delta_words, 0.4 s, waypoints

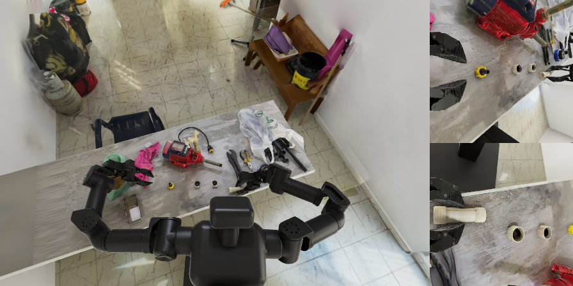R 127 1317 413, -54 84 -4, -8 -1 100, 27. L -369 1235 443, 71 71 -3, -3 0 -100, 32. Camera 1337, -1 88 48, 100 1 0

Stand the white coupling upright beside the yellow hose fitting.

R left 44 up 29 near 1 tipaway 19 ccw 19 tipleft 1 close 15 L right 0 tipaway 0 open 1
